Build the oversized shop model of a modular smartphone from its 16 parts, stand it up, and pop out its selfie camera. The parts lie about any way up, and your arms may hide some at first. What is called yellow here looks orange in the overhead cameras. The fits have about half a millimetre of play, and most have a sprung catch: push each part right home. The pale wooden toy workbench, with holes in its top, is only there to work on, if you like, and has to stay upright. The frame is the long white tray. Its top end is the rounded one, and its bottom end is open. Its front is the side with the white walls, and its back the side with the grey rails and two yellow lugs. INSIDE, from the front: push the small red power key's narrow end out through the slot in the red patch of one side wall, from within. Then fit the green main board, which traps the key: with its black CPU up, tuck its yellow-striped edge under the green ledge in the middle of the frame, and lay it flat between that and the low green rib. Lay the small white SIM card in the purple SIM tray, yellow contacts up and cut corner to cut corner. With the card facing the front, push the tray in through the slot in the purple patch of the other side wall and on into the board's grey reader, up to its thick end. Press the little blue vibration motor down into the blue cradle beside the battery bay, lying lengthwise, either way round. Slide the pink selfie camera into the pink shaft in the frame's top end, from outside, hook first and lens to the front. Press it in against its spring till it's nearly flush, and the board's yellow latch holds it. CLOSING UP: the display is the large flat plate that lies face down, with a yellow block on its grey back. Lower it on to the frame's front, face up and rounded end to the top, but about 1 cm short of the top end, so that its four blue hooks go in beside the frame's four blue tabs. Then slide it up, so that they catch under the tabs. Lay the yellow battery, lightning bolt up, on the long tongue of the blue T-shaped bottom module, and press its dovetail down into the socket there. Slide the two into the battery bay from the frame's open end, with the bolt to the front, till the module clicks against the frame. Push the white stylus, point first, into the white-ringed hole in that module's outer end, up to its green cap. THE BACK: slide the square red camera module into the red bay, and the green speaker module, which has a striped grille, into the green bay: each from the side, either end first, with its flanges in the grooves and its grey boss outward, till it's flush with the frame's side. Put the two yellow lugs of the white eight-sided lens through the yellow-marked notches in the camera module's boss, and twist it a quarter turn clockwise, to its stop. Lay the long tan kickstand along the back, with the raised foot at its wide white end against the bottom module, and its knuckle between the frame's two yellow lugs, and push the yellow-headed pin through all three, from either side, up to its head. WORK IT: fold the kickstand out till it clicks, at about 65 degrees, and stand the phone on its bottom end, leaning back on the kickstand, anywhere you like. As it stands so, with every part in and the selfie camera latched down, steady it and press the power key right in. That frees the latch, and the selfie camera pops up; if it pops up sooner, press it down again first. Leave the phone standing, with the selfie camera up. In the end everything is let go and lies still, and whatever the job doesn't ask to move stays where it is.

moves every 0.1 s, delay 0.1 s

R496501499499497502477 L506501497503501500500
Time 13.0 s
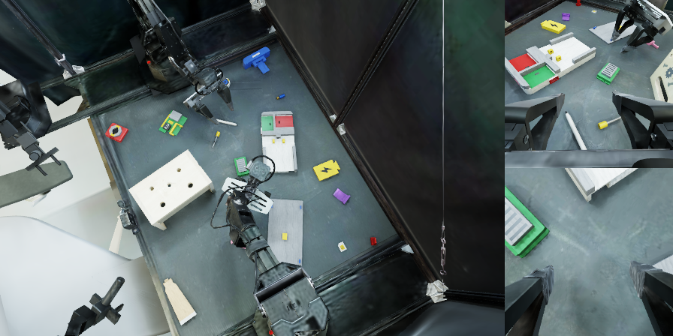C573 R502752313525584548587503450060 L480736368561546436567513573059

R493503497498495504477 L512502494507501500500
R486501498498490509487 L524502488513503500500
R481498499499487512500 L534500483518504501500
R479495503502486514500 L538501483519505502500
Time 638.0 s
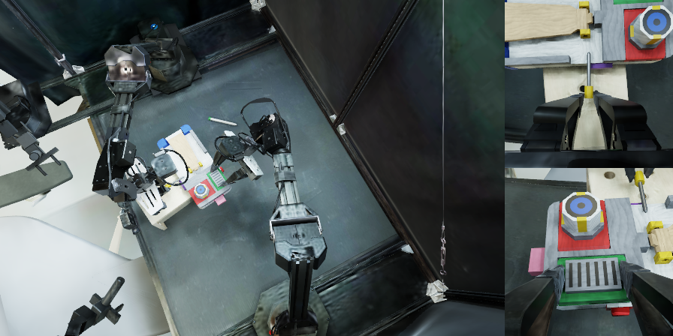C573 R475719314428550451445501583044 L440722309534591526444497583010

R496499498 L502498504500496498491
R496500498 L502499504500496498491
R496499497 L502498504500496498491
R496500498 L502498504500496498491
R496499497 L503498504500495498491
R496499497 L502498505500495498491
R496499498 L502498504500496498491
R496500498 L502499504500496499491
R495500497 L503498504500496498491
R496500498 L503498504500496498491
R496500498 L503498505500495498491
R496499497 L505499506501494498491
R496499497 L506498507500494498491
R496500498 L508498509501493498491
R496500498 L509498510501493498491
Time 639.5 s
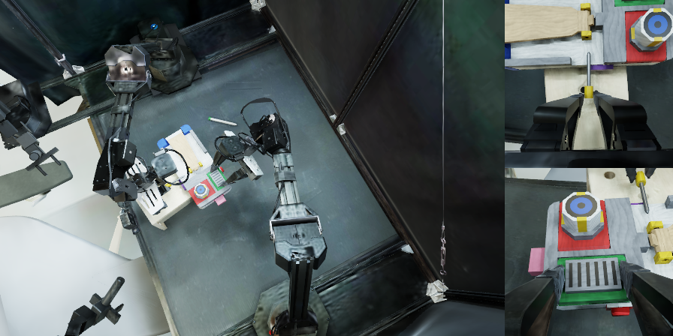C573 R475719314428550451445501583044 L440722309533591526443497582010

R496500498 L509496510500492498491
R496499497 L507496508500493498491
R495500497 L505497507500494498491
R496500497 L503497507500495498491
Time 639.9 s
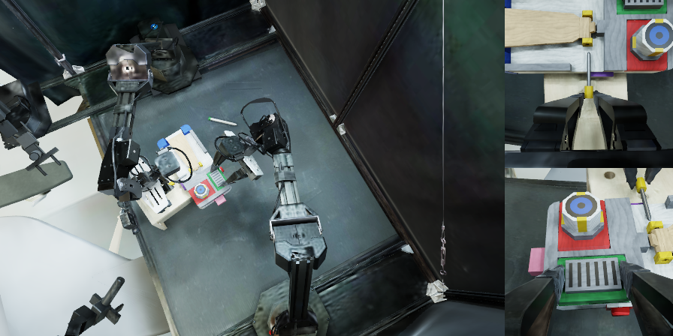C573 R475719314428550451445501583044 L442722310533590528441497581010

R496499498 L503496507500495498491
R496500497 L502497506500496498491
R496499497 L502496506500496498491
R496500498 L502497506500495498491
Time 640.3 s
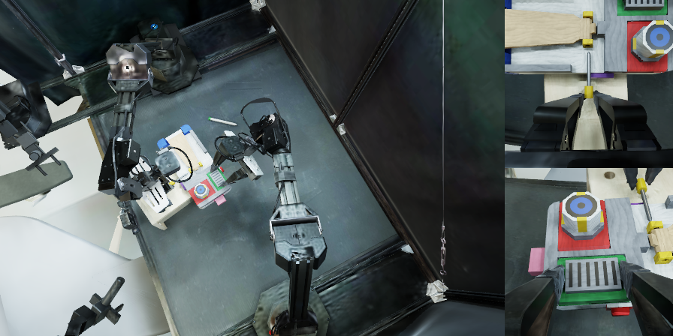C573 R475719314428550451445501583044 L442722311533590528441497580010

R496499498 L502497506500496498491
R496499498 L502496506500496498491
R496500497 L502496506500496498491
R496500497 L502497506501495498491
R496500498 L502497506501495498491
R496500498 L502497505500496498491
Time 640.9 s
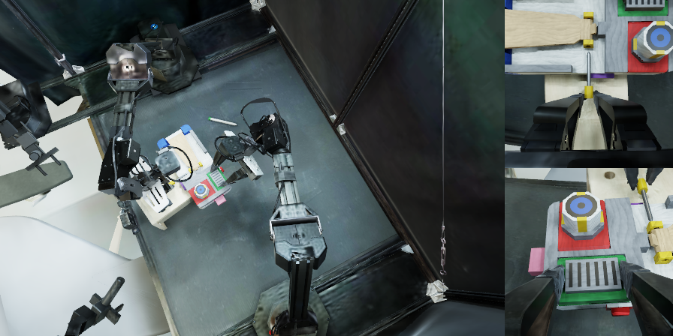C573 R475719313428550451445501583044 L442722311533590528441497580010

R496500497 L502497504500496498491
R496500497 L503497504499496498491
R496500498 L502497504500496498491
R496500498 L503496505500495498491
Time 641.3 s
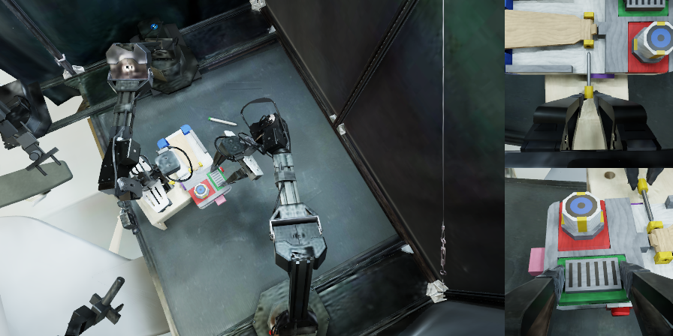C573 R475719313428550451445501583044 L442722311533590528441497580010

R496500498 L503497505500495498491
R496500498 L503497504500496498491
R496499497 L503497504500496498491
R496499497 L502496505500496498491
R496499498 L503497505500495498491
R496500498 L503496506500496498491
R496500498 L504496507500496498491
R497500498 L506496508500496498491
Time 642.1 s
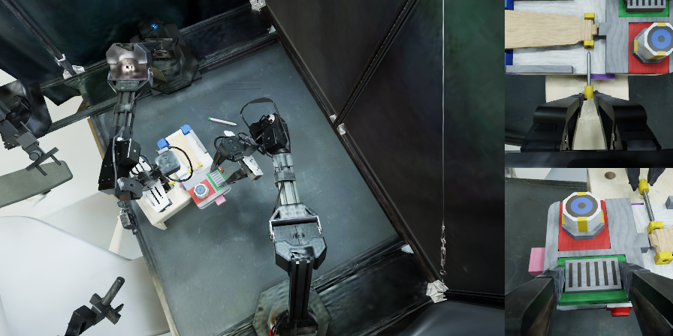C573 R475719313428550451444501583044 L442722311533590528440497580010

R497499498 L506496509500496498491
R496499498 L508496509500495498491
R496500498 L509495509499495498491
R496500498 L507495509500496498491
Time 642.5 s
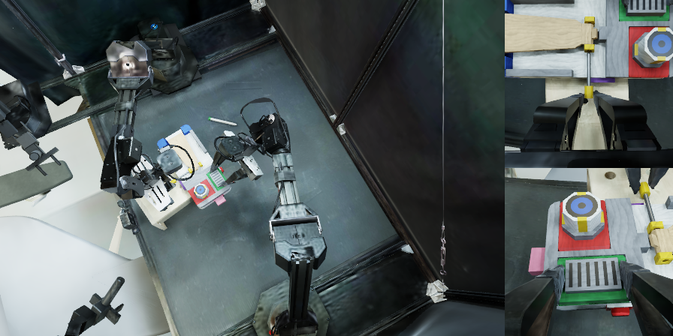C573 R475719313428550451444501583044 L443722312533590528440497580010

R497499498 L508496509500496498491
R497500498 L508496509501495498491
R496500498 L508496509501495498491
R496500498 L508496509501495498491
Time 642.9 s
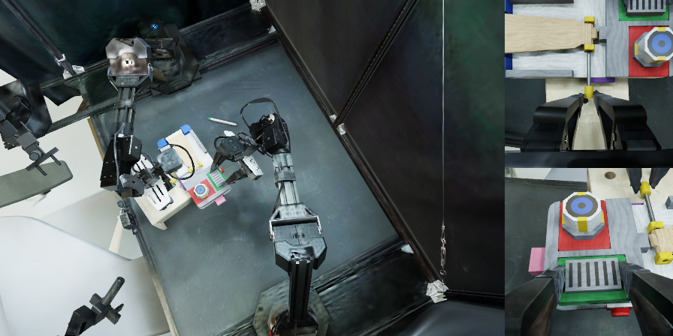C573 R475719313428550451444501583044 L443722312533591527441497581010

R497499498 L509496509501494498491
R496500498 L508496508501494497491
R497500498 L509496509501494498491
R496499498 L509497509501494498491
R496500498 L509496509501494497491
R497500498 L509496509501494497491
R497500498 L508496508501495498491
R496500498 L508496509501495498491
R496499498 L509497509501494497491
R497499498 L509496509501494497491
R496500498 L509496509501494497491
R496500498 L509497509501494498491
R497499498 L508496509501495498491
R496500498 L509496508501494498491
R497500498 L508496508501494497491
R496500498 L508495508501494497491
R497500498 L506496506501494497491
R496499498 L505496505501494497491
R496500498 L504496504501495498491
R496500498 L502498503501495498491
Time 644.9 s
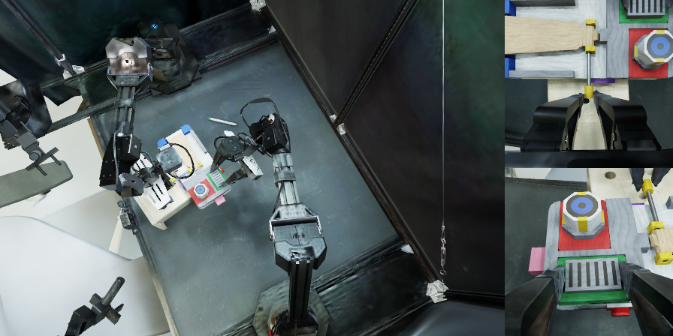C573 R475719313428550451444501583044 L443721312533590527441497581010

R497500498 L502500503501495498491
R497500498 L502500504501495498491
R496499498 L502501504501496498491
R496500498 L502501504501496498491
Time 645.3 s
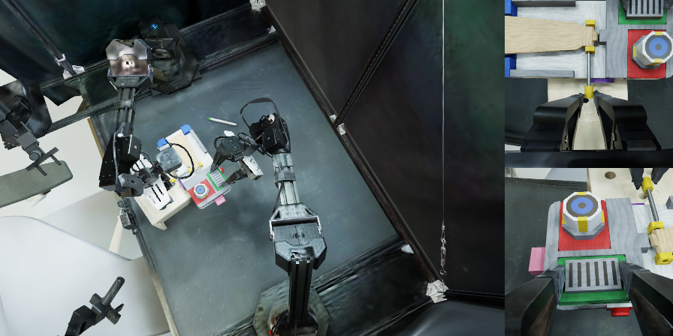C573 R475719313428550451444501583043 L443720312533590528440497580010

R497500498 L502500504500496498491
R497500498 L502501504501496498491
R496500498 L503501504501496498491
R496500498 L502501504501496498491
R497500498 L503501504501495498491
R496500498 L502500504500495498491
R496500498 L502500504500496498491
R496499498 L502501504501496498491
R496500498 L502502505501496498491
R497500498 L503501505501496498491
R496500498 L502501505501496498491
R496499498 L502500505501496498491
R497499498 L502501505501495498491
R496499498 L502501505501496498491
R496500498 L502501505501496498491
R496499498 L503502505501496498491
R496500498 L503503506501496498491
R497500498 L503503507501496498491
